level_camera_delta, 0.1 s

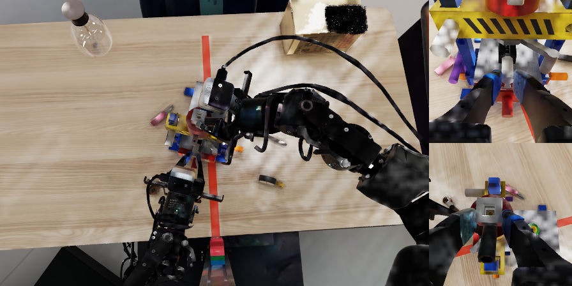R -20 536 170, -75 64 18, 25 1 97, 24. L -40 650 119, 22 31 93, 97 1 -23, 12. Camera 750, 1 98 22, 100 -1 0

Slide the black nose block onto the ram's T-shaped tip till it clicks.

R500501501500499500476 L497500490500500501488
